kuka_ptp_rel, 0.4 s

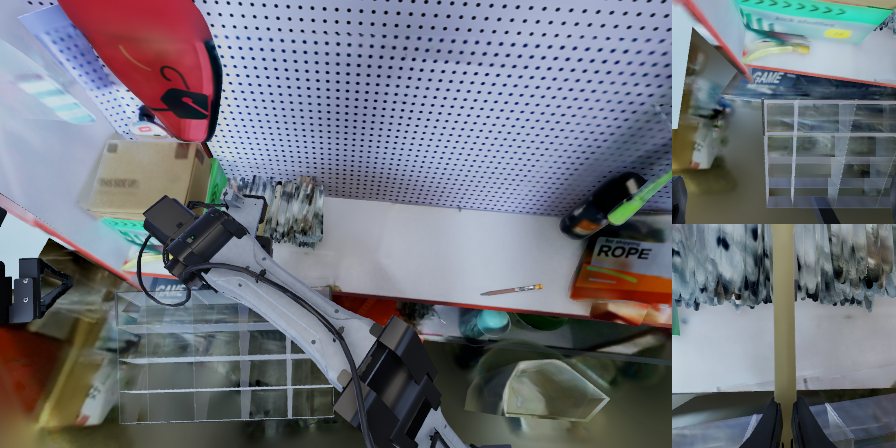R joints 50 130 125 -71 25 56, 369 107 140, 47 -8 -88, -16 -99 1, 8. L joints 34 84 103 -87 15 31, 266 358 297, 45 -1 -89, 0 -100 1, 98. Camera 108 -30 706, 48 -2 -88, -5 -100 0

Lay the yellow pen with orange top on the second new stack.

R: PTP_REL {A1 -6.95, A2 -3.10, A3 -6.00, A4 7.26, A5 -1.37, A6 -8.98}
R: GRIP(0.0)
